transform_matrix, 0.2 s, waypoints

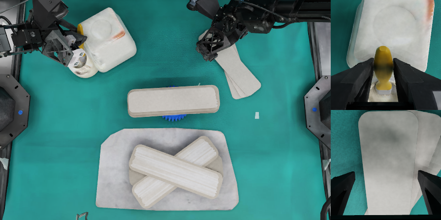R 190 -149 18, 0 0 -100, 62 -78 0, 70. L 174 218 136, 43 -50 -75, -74 -67 3, 20. Camera -153 3 811, 20 0 -98, 1 -100 0
right matrix: 0.784 0.621 -0.004 0.190 0.621 -0.784 -0.005 -0.149 -0.006 0.001 -1.000 0.018; gripper: 0.070
left matrix: 0.515 -0.739 0.434 0.174 -0.541 -0.673 -0.504 0.218 0.665 0.025 -0.747 0.136; gripper: 0.020

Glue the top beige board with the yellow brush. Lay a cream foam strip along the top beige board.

right matrix: 0.781 0.624 -0.011 0.187 0.624 -0.781 -0.011 -0.151 -0.016 0.002 -1.000 0.015
left matrix: 0.511 -0.744 0.431 0.173 -0.545 -0.668 -0.507 0.217 0.665 0.024 -0.747 0.136; gripper: 0.011
